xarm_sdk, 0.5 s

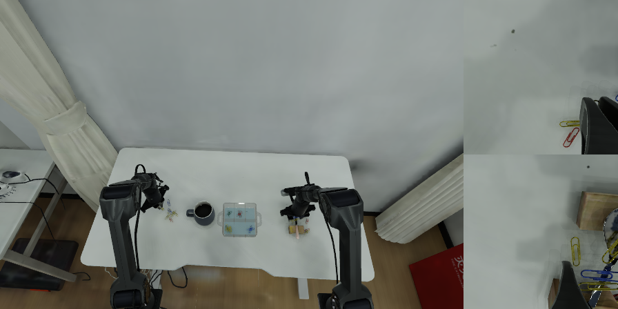R 353 -236 40, -2 0 -100, 22 -98 0, 44. L 382 364 47, -2 0 -100, 81 -59 -2, 7. Camera -84 10 1135, 57 3 -82, 4 -100 -1
right.set_servo_cartesian([353.3, -235.5, 39.9, -179.8, 1.3, 12.5])
right.set_gripper_position(374)
left.set_servo_cartesian([381.5, 363.7, 46.7, -179.1, 1.0, 54.0])
left.set_gripper_position(60)

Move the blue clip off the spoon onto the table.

right.set_servo_cartesian([355.9, -235.6, 40.3, -179.9, 0.9, 12.7])
right.set_gripper_position(332)
left.set_servo_cartesian([381.5, 363.7, 46.6, -179.1, 1.0, 54.0])
left.set_gripper_position(0)
